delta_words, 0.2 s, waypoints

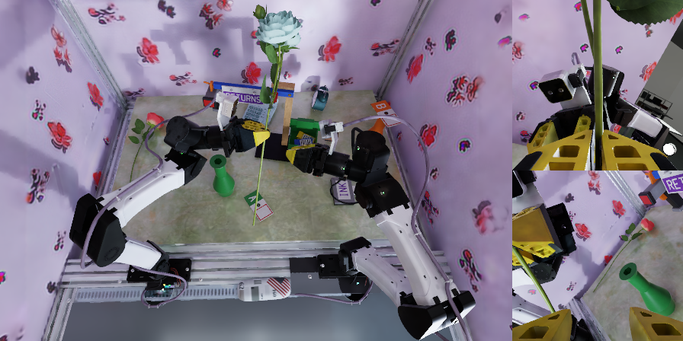R 82 583 397, -90 14 42, 40 65 65, 37. L 9 510 400, 96 -26 -13, -24 -45 -86, 4. Camera 942, -2 86 51, 100 2 0

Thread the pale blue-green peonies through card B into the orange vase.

R left 7 up 27 near 35 tipaway 14 ccw 8 tipleft 2 close 1 L right 0 tipaway 0 close 4
